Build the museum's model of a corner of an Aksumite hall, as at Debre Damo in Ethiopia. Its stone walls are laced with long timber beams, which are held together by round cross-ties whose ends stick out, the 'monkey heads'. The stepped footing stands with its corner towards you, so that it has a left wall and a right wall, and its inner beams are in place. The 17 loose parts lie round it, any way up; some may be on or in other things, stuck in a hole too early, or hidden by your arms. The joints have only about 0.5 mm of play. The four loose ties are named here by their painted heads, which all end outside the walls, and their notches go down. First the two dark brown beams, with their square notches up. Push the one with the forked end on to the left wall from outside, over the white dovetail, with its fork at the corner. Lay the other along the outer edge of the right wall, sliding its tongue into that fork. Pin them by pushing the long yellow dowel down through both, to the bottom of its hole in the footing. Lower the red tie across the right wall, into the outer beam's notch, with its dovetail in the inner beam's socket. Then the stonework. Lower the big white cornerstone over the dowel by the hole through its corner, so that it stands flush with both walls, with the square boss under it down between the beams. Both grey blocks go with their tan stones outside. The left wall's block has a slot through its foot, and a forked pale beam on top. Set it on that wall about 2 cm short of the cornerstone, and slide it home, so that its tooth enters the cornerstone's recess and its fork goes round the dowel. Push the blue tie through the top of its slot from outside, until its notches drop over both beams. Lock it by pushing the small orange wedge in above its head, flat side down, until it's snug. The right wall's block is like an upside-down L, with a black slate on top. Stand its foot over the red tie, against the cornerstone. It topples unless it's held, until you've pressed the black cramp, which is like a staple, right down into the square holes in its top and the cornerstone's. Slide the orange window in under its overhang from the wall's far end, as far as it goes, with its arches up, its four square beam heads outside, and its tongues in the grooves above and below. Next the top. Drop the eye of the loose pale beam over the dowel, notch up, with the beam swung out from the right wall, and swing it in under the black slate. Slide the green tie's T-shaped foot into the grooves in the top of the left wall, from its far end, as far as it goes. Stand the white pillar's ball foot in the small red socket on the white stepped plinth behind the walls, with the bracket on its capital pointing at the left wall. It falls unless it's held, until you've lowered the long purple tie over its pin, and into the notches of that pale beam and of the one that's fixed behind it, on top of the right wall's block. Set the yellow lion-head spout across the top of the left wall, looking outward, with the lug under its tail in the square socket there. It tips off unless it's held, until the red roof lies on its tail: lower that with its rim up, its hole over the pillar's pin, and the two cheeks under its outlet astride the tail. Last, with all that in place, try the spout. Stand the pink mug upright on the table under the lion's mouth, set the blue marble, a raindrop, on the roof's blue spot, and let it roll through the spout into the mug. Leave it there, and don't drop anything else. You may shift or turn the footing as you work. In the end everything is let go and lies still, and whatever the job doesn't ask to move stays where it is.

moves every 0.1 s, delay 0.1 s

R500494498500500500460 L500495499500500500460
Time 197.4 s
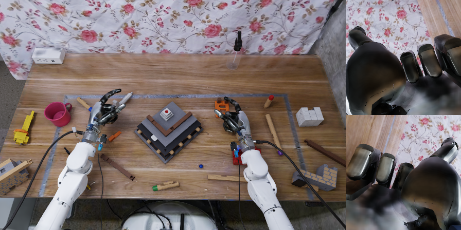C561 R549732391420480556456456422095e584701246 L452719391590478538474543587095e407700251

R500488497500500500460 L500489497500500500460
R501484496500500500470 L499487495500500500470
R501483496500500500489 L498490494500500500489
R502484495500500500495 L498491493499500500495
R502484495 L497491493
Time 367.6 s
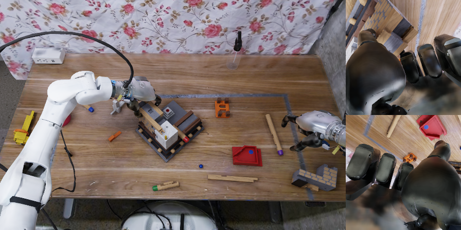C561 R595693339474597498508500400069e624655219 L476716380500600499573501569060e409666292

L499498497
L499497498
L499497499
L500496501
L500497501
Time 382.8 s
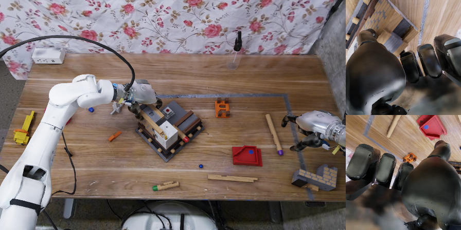C561 R596692339474597498508500400069e624655219 L477718378500600499573501568060e408668290

L501503498
L501503499
L501503499
L502503500
L502502500
L503501500
L503501498
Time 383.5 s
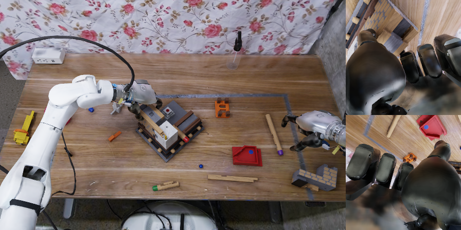C561 R596692339474597498508500400069e624655219 L477718378500600499573500568060e408668290

L504501496
L504502496
L503502497
L503502497
L503502497
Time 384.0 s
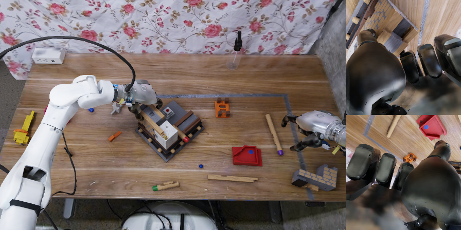C561 R596692339474597498508500400069e624655219 L477718378500600499573501569060e408669290

L503502497
L503502497
L503502497
L503502497
L503502497
L503502497
L503502497
L503502497
L503502497
L502502498
L502501499
L502501499
L502501498
L502501498
L502501498
L502501498
L502501498
L502501498
L502501498
L502501498
L503501498
L502501498
L502501498
L502501498
L501501500
L499501502
L498501503
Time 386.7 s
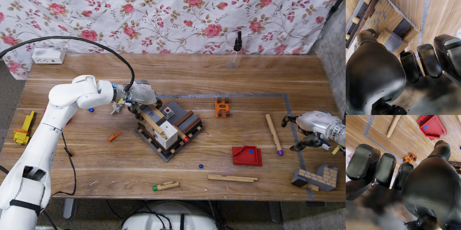C561 R596692339474597498508500400069e624655219 L477718378501600499573500568060e408668290

L497501504
L497501504
L497501504
L497501503
L497501503
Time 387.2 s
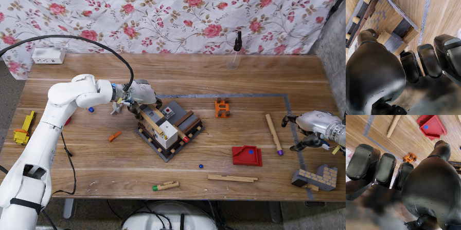C561 R596692339474597498508500400069e624655219 L477718378502600498574500568060e409668291

L497501503
L497501503
L497501503
L497501503
L497501503
L497501503
L497501503
L497501503
L497501503
L497501504500499501490
L497501504499499500490
L497501504
L497501504
L497501504
L497501503
L497501503
L497501503
L497501503
L497501504
L497501504
L497501503
L497501503
L497501503
L497501503
L498501502
L499501501
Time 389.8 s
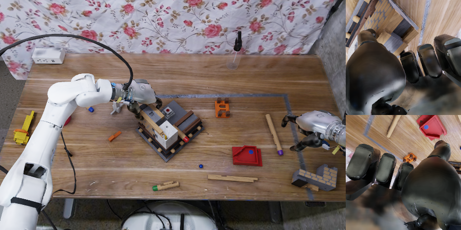C561 R596692339474597498508500400069e624655219 L477718378502600497574500568060e409667291

L499501502
L498501501
L498501501
L498501501
L498501501
L498501502
L498501502
L498501501
L498501501
L498501501
L498501502
L498501502
L498501501
L499502501501500499490
L499502501502499498490
L499501500
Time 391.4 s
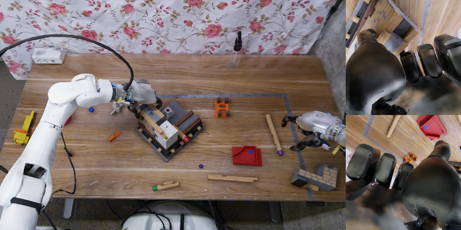C561 R596692339474597498508500400069e624655219 L477718379503600499574499568060e409668291

L499500499
L498500499
L498500498
L498501498500500500490
L497502498
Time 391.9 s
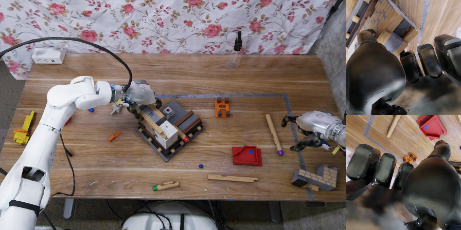C561 R596692339474597498508500400069e624655219 L477718378503600499573498568060e408669290

L497503500499500501490
L498504500
L499504501499500502490
L500504502499500503490
L501503503499500503490
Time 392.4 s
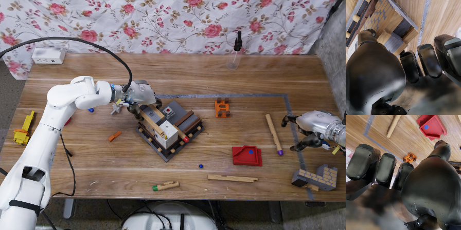C561 R596692339474597498508500400069e624655219 L478718378503600498573499568060e408668290

L501502503
L501501503
L501500502499500502490
L500500501
L499499500
